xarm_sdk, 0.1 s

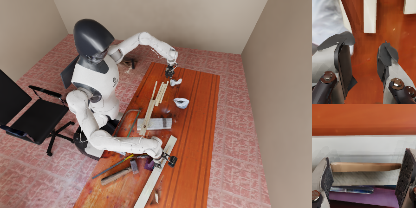R 586 -332 27, 26 -5 -96, -18 -98 0, 66. L 415 518 62, 1 -22 -98, -100 -1 -1, 22. Camera 654 -681 1170, -19 59 -79, 95 30 0
right.set_servo_cartesian([585.6, -331.8, 26.8, -179.9, -15.5, -10.4])
right.set_gripper_position(463)
left.set_servo_cartesian([414.5, 518.0, 61.9, -179.6, -12.8, -89.7])
left.set_gripper_position(154)

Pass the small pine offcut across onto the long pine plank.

right.set_servo_cartesian([585.5, -331.8, 20.4, -179.8, -15.3, -10.5])
right.set_gripper_position(177)
left.set_servo_cartesian([412.0, 532.8, 51.0, -180.1, -12.0, -89.5])
